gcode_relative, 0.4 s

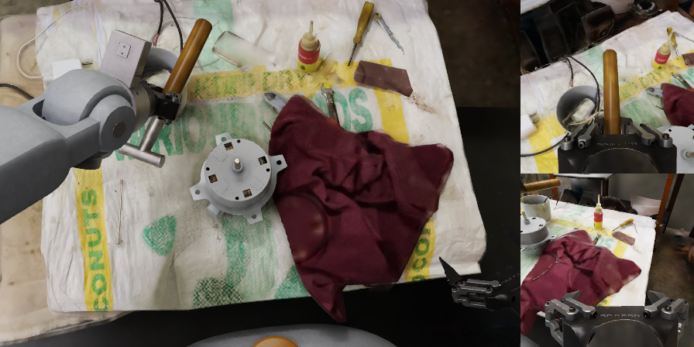R 316 -295 116, 75 26 -61, 35 -94 2, 102. L 580 110 150, 44 -25 -86, -49 -87 0, 25. Camera 102 32 1175, 32 -4 -95, -12 -99 0

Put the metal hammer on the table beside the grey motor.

T1 G91 G1 X8.5 Y16.3 Z1.3 A-1.7 B2.2 C2.6 S101.8
T2 G91 G1 X-21.3 Y40.1 Z-1.3 A0.3 B0.2 C1.8 S0.0
